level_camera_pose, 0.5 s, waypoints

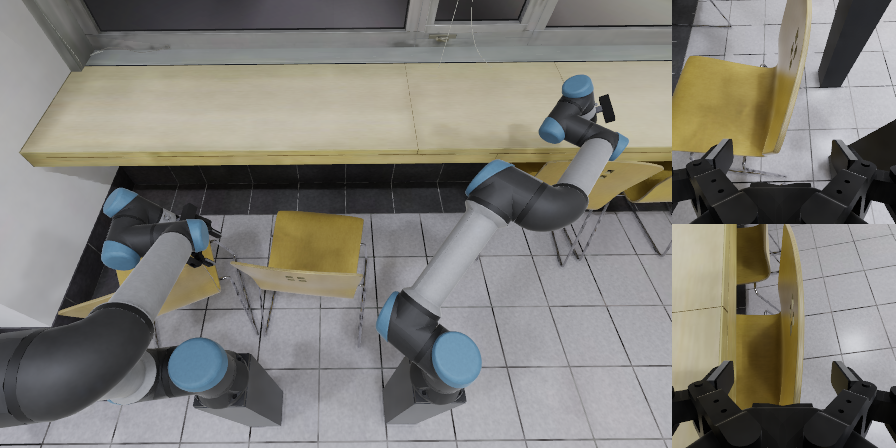R 875 908 931, 58 81 5, -10 13 -99, 85. L -358 925 509, 58 82 0, -2 1 -100, 85. Camera 1090, 0 84 54, 100 1 0
R719727483558581505490513401085 L410731377558582500498501400085

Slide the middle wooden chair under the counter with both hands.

R676714492549586516495521402085 L410733377560580501496504400085
